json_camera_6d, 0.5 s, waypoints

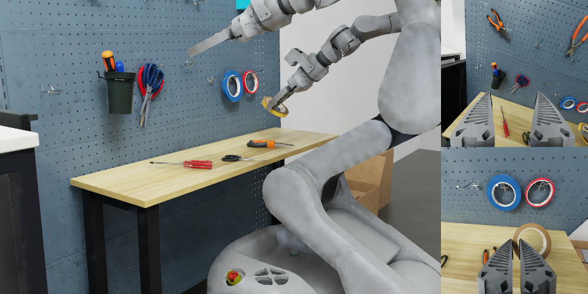R 183 -146 1651, -61 57 55, 55 -19 81, 18. L -36 -257 1166, -73 23 64, 50 -47 73, 119. Camera 339, -1 -98 -21
{"right": {"position": [0.183, -0.146, 1.651], "rotation": [-0.564, -0.801, 0.200, 0.554, -0.188, 0.811], "gripper": 0.018}, "left": {"position": [-0.036, -0.257, 1.166], "rotation": [-0.468, -0.853, -0.229, 0.496, -0.469, 0.731], "gripper": 0.119}}

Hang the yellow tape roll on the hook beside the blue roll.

{"right": {"position": [0.077, -0.178, 1.530], "rotation": [-0.136, -0.983, -0.125, 0.555, -0.180, 0.812], "gripper": 0.011}, "left": {"position": [-0.036, -0.257, 1.166], "rotation": [-0.468, -0.853, -0.229, 0.496, -0.469, 0.731], "gripper": 0.119}}
